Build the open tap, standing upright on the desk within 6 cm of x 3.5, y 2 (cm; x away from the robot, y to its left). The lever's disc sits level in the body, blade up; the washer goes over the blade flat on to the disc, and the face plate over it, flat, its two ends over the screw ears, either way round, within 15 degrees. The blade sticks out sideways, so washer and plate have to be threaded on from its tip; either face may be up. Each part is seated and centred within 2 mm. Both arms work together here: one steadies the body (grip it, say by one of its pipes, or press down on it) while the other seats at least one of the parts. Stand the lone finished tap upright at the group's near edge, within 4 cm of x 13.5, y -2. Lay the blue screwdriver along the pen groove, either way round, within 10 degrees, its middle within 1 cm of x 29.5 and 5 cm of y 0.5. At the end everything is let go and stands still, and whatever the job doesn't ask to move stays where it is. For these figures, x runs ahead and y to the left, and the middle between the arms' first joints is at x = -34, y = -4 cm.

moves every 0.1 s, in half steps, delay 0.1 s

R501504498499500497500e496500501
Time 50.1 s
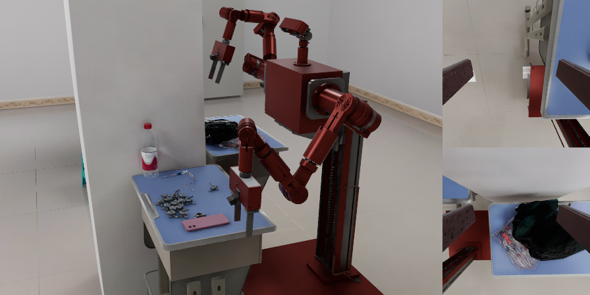C520 R493624826469595489467500595094e565560880 L518693598497600500468499595094e561667609

R505516493498496493500e483500505
R510528484497490486500e467500509
R517542476493488478500e451502512
R524552470489486473500e439508516
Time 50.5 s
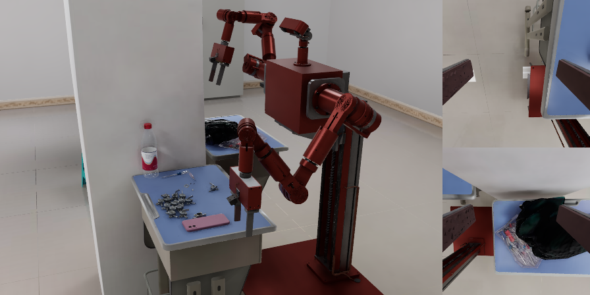C520 R495628823479596484464507593094e559560881 L518693598497600500468499595094e561667609

R532560465486484467500e427514518
R540566459484484462500e418522521
R552566455479484458500e415534523
R562564452475486453500e417546523
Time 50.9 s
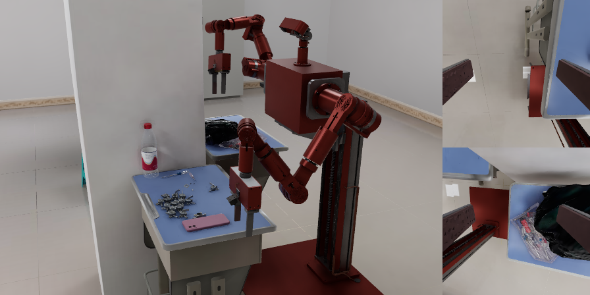C520 R502640814506595471459529586094e544565886 L518693598497600500468499595094e561667609

R571560451472490449500e421558525
R579554452470494447500e431570526
R585544454468498446500e444580525
R586536457467504445500e463586525
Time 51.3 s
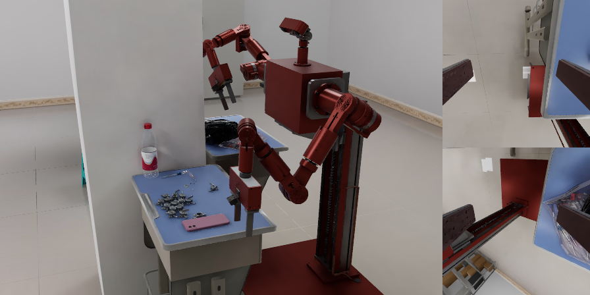C520 R517651804541577452473561574094e530579891 L518693598497600500468499595094e561667609

R586524457465510443500e482592526
R583514460467516444500e502592524
R575506463469522444500e523586523
R567500469473528446500e546574521
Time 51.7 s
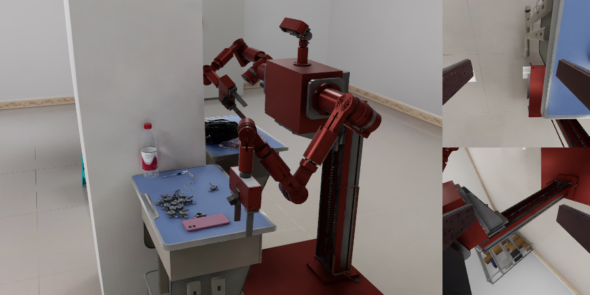C520 R535655794559536428517582555094e531598896 L518693598497600500468499595094e561667609

R553494470476532449500e562562518
R547492476480538450500e576544513
R538492482485540454500e588526508
R529496489490542456500e592510504
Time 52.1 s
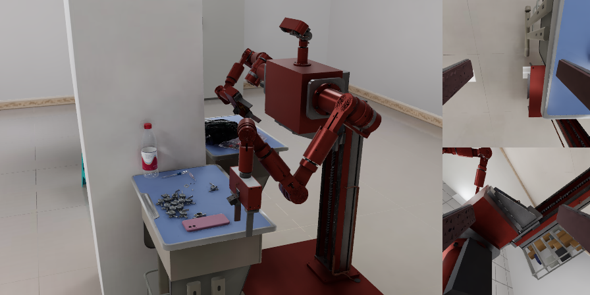C520 R542654790546510412553577536094e543606898 L518693598497600500468499595094e561667609

R521498495495542460500e592494497
R517502500500540464500e588478491
R514506503503540467500e581466487
R512506507506538470500e574458482
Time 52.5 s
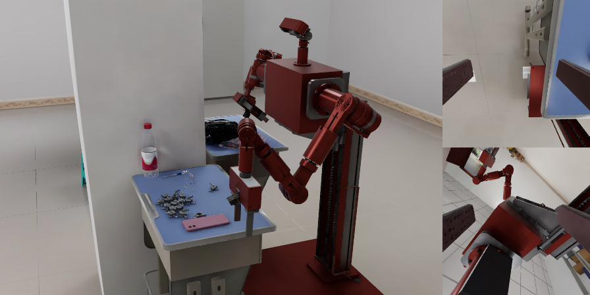C520 R545655790518500402579559515094e561603897 L518693598497600500468499595094e561667609

R511508510508532473500e564454481
R510508512508528477500e552456479
R510508512509524482500e544456480
R509506510509518486500e532460482
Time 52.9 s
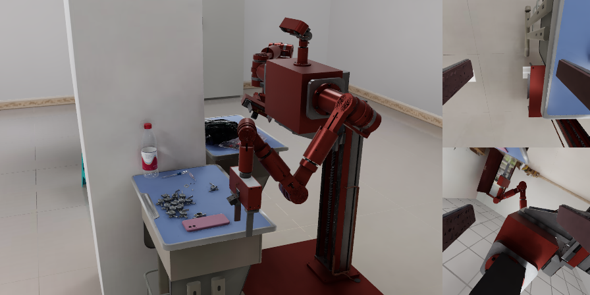C520 R547658793497505400590544499094e572595894 L518693598497600500468499595094e561667609

R506502506508514490500e523470485
R505500504504508495500e513482492
R504498499e505496498
R503496497
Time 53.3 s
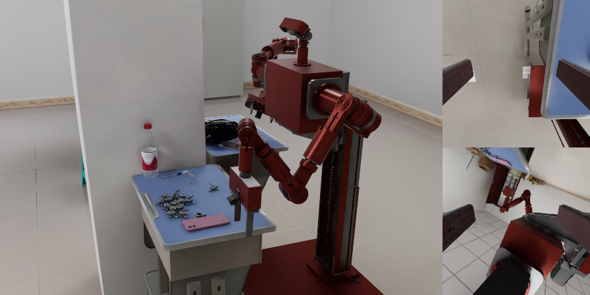C520 R548659794490509401592540495094e577591891 L518693598497600500468499595094e561667609

R501496498
R501496498
R501496496
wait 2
R500522483507506517460 L500500500500500500460
R500546466512512536460 L500500500500500500460
R488554451516518544473 L500500500500500500474
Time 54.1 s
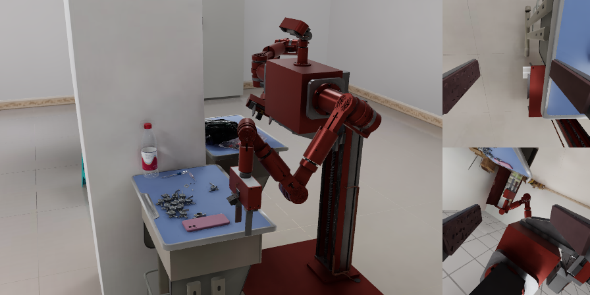C520 R549663790485512402585552493060e585596887 L518693598497600500468499595060e561667609

R477554441517520547492 L500500500500500500492
R451552417519524558500 L500500500500500500495
R429552396522528568500
R409528393521530565500
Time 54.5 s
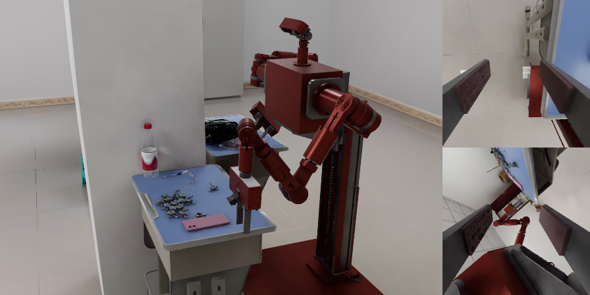C520 R540676773463516409554584492053e606614870 L518693598497600500468499595054e561667609

R393506391521532561500e579626346
R368470393521536561500e556620327
R350444393520540562500
R346424408515540552500 Le505498487
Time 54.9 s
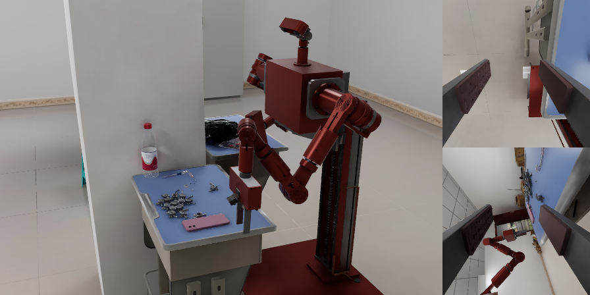C520 R513671750435506424508600500053e617640838 L518693598497600500468499595054e561667609

R349412424511540540500 Le505498485
R378448437505528517500
R405486445493516495500e424598451
R420502439495508490500e400608483
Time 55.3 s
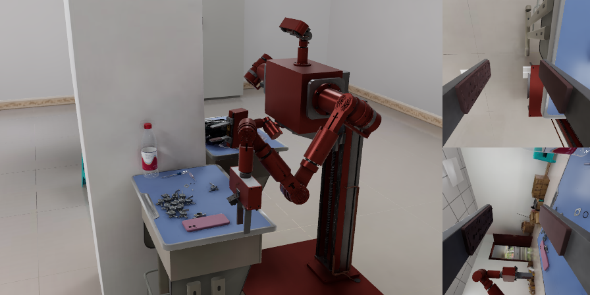C520 R486661736420499440495600504053e607661813 L518693598498600500468499595054e562666608

R428502429496502488500
R432496424501500492500
R440492419502498490500
R452488425506498489500e371552458
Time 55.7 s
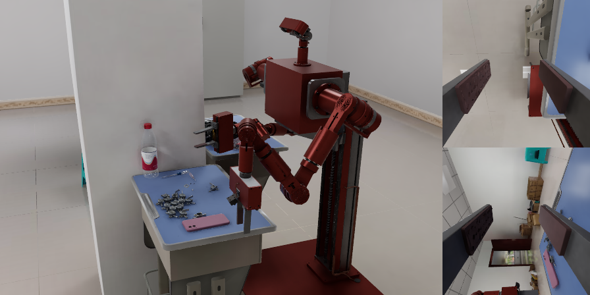C520 R472662720420506440505600504053e583680807 L518693598498600500468499595054e562666608

R461484426507498492500e375538453
R464482430513498494500 L483496530499518502500e496494494
R468480431517498493500 L464490557501538504500e485488501
R480482438518494496500e403496439 L452486574500550506500
